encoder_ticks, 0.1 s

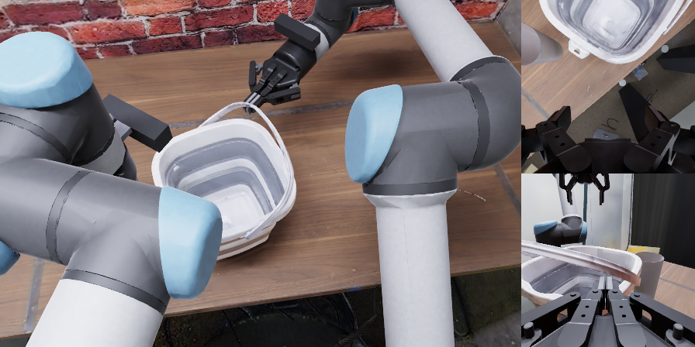R joints -183 -37 45 -22 -44 190, 598 35 232, -64 75 -17, 76 65 -1, 1. L joints -204 -117 115 -90 -91 17, 333 241 324, 3 -4 -100, -66 -75 1, 85. Camera 22 110 875, 54 -9 -84, -16 -99 0
-29,1626,2566,1793,1546,4215,1,-277,712,3356,1024,1012,2244,85

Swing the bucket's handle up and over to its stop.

-28,1622,2563,1795,1547,4215,0,-277,712,3356,1024,1012,2244,85
